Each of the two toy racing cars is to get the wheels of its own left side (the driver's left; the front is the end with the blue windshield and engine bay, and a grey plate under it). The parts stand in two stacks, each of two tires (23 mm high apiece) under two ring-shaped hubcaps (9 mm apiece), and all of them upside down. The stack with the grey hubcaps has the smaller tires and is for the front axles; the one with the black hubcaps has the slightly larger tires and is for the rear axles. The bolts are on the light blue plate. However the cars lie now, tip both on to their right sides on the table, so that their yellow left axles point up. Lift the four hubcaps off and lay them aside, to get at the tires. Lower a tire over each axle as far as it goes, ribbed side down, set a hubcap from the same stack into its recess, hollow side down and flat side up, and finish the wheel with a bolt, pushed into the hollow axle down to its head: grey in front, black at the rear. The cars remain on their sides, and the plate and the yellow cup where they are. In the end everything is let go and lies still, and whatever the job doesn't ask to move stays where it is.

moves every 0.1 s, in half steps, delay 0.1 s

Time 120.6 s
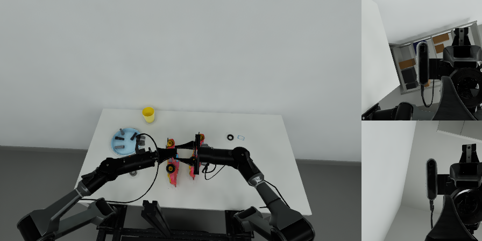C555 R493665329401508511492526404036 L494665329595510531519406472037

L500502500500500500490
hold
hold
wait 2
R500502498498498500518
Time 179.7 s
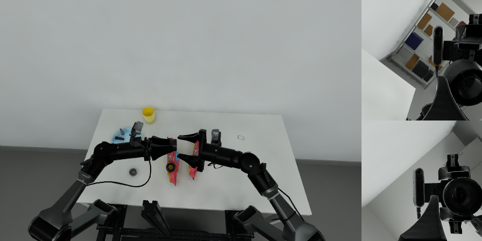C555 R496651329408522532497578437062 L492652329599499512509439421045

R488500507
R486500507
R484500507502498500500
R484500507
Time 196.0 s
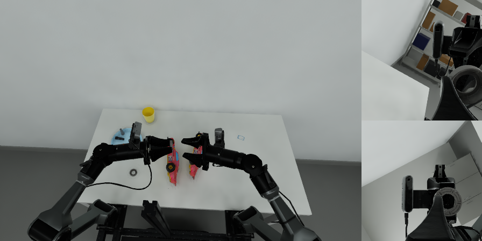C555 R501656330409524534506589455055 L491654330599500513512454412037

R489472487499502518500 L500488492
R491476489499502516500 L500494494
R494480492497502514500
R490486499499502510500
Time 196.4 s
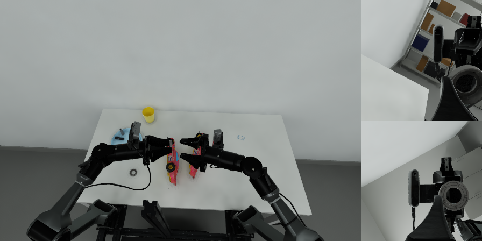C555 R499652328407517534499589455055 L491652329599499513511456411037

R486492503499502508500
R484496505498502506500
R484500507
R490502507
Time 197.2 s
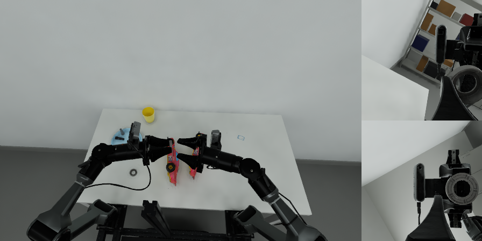C555 R496649327407512533496589455055 L491652329599499513511456411037

R498502506
R498502504
R498502504
hold
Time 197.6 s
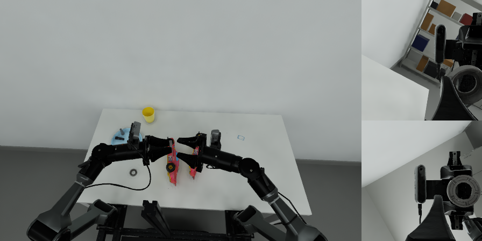C555 R496649327407512534495589455055 L491652329599499513511456411037

hold
hold
hold
hold
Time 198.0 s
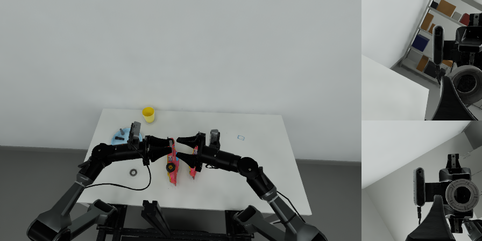C555 R496650328407513534495589454055 L491652329599499513511456411037

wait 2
R490500503
R482502505
R478502507
R486498507
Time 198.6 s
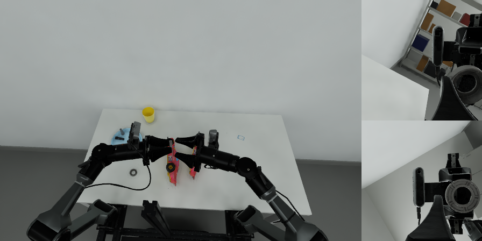C555 R494651328407513534495588454055 L491652329599499513511456411037

R488496507
R488494505
R484494505504498498500
R482494505
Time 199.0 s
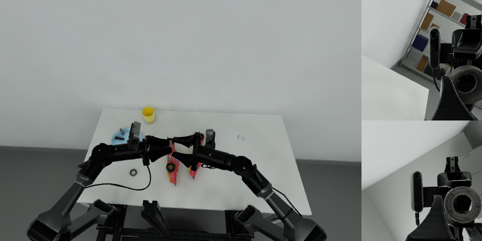C555 R492652330407514534496588453055 L491652329599499513511456411037

R486492503
R492494502
R498494502
R500494502
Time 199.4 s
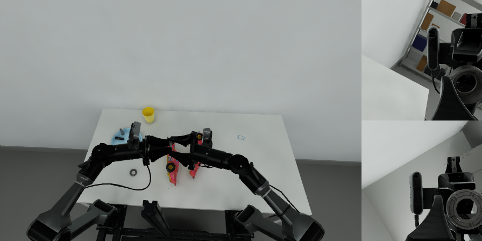C555 R490652330407514533496588453055 L491652329599499513511456411037

R500494500
R500494500
R500496500
R500498500502500500470
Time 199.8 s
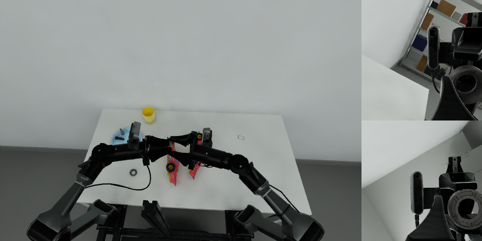C555 R489651330407514533497588454055 L491652329599499513511456411037

R500498500500500500470
R500500500500500500483
R500500500500500500489
R500500500500500500489
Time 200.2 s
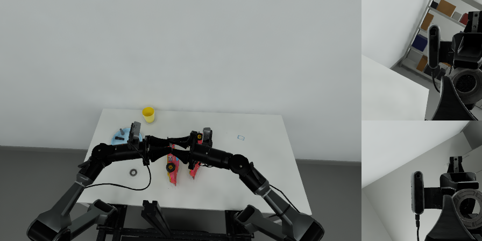C555 R490651330407514534496589454037 L491652329599499513511456411037

R500500500500500500489
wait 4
L500500500500500500518
L500500500500500500518
L500500500500500500513
hold
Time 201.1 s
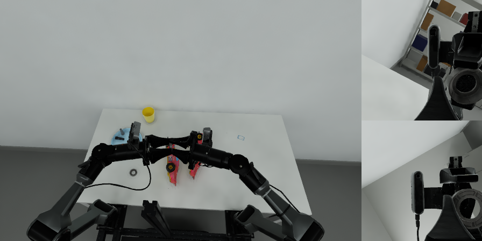C555 R490651330407514534496589454037 L491652329599499513511456411053

hold
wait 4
R510502497 L486502501
R518504497502500496490 L474504500
R516520501507500484490 L464528502499498510500
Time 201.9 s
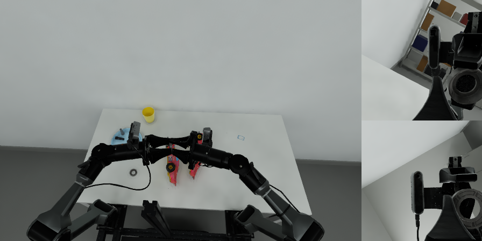C555 R490651330407514534496589454036 L491652329599499513511456411054

R514536503512500473490 L462556498495500520500
R507546510514500467490 L470584504494500530500
R499550516516500465490 L481598509492500537500
R493546514512498469490 L489590511492500535500
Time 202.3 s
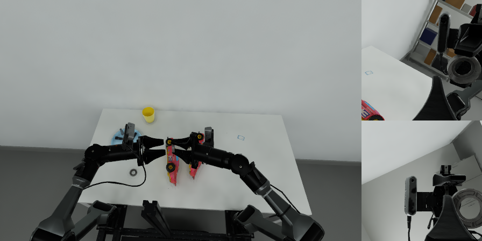C555 R492656332410524536508591460036 L484658331598508517519458411054

R491548517512498467490 L487592513492500535500
R491550519512498465490 L483596517490498535500
R493546518512498469490 L483592515490498533500
R493550518512498467490 L479594515488498535500
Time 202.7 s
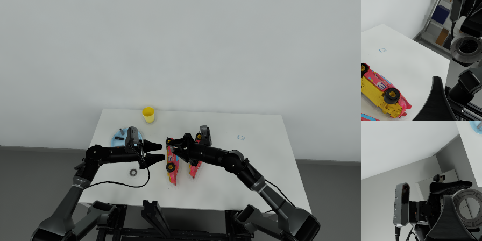C555 R490664336415536538525591468036 L482670331595526517526462411054

R493550520512498467490 L475600520488496537500
R495546520512500469490 L475594520488496533500
R497548522512500467490 L471596520488496535500
R495550522514500467490 L467596522488496535500
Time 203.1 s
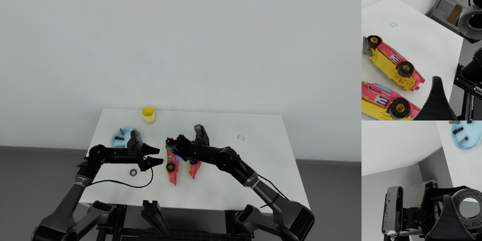C555 R489671339422548541540588474036 L479682333589543517534465412054

R497546522512500469490 L467590522490496533500
R497548524514500469490 L463592520490496535500
R498548526514500467490 L459594521490494537500
R497544524514500469490 L459590519490494535500
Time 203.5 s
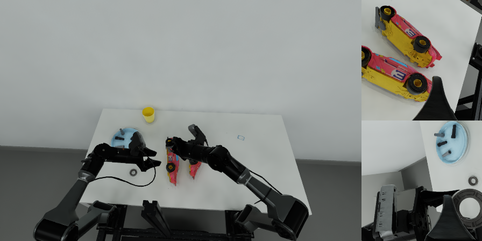C555 R488679343431557544555581481036 L474695336579559516541469414054

R498546526514500469490 L455590517490494535500
R500548526514500467490 L453592515490496535500
R500544526514500469490 L455586513490496533500
R502546526514500469490 L451586513490498535500
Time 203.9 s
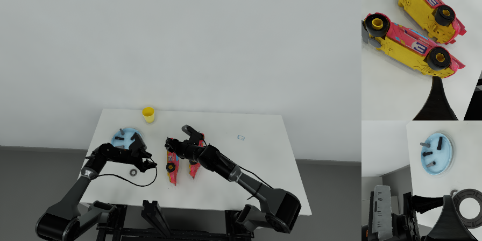C555 R487687347441564549569572488036 L467707338567573516548475416054

R502548528514500467490 L447586513490498537500
R502546526514500469490 L448582509490498535500
R502546528514500469490 L444582507490498535500
R502548528514500467490 L440582508490498535500
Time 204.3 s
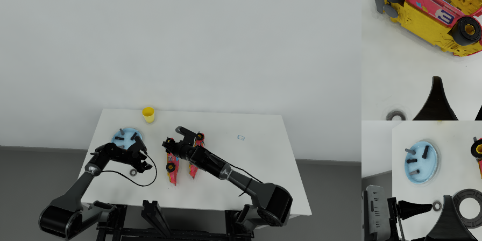C555 R486694351452569554580560494036 L459718341552584515552482417054

R502544528514500469490 L442578506490498535500
R504546528516500469490 L438578506490498535500
R504546528516500469490 L434580504490498535500
R506544528516502469490 L436576504490500535500
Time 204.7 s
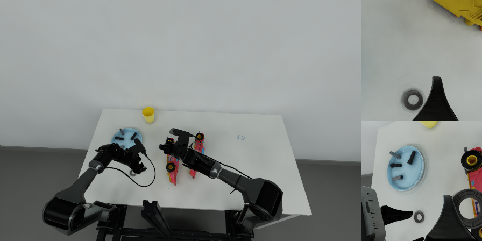C555 R485702356462572559589546500036 L450728342536592512555489417054

R506548528516502467490 L432576502490500535500
R506548530516502467490 L428576502490500535500
R506542528516502469490 L430572500490500533500
R506546532518502467490 L440560498492500529500
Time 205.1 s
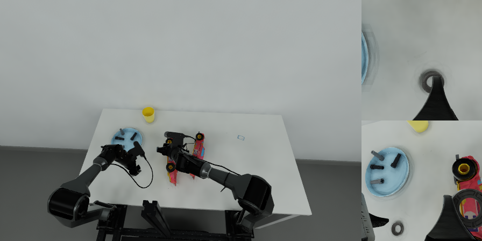C555 R484710360474572564595530505036 L441738344519598509556497417054

R508546532518502467490 L450548497493500522500
R508540530518502471490 L462538494493500516500
R508532528515502477490 L474528494493500510500
R510522525513504483490 L483520491494498506500
